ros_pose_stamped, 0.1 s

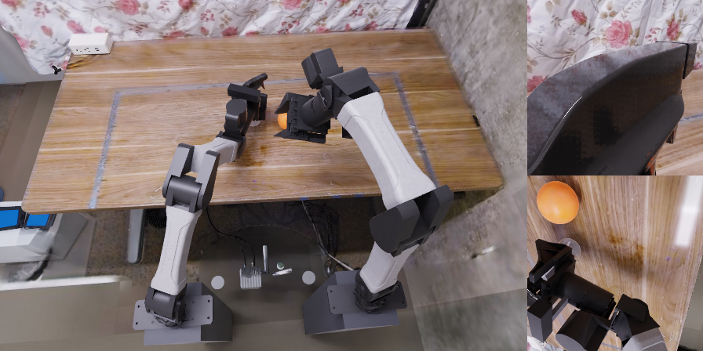R 381 -45 259, 34 31 -89, -94 11 -33, 56. L 634 0 59, 93 -36 -7, -36 -93 -1, 60. Camera -82 22 873, 47 -3 -88, -7 -100 0
right_pose: {position: {x: 0.3812, y: -0.0449, z: 0.2589}, orientation: {x: -0.668, y: 0.705, z: -0.005, w: 0.238}}
right_gripper: {position: 0.0564}
left_pose: {position: {x: 0.6343, y: -0.0001, z: 0.0595}, orientation: {x: 0.720, y: -0.138, z: 0.669, w: 0.122}}
left_gripper: {position: 0.0596}

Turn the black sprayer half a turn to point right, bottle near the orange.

right_gripper: {position: 0.0558}
left_pose: {position: {x: 0.6305, y: 0.0009, z: 0.0409}, orientation: {x: 0.733, y: -0.143, z: 0.653, w: 0.123}}
left_gripper: {position: 0.0586}
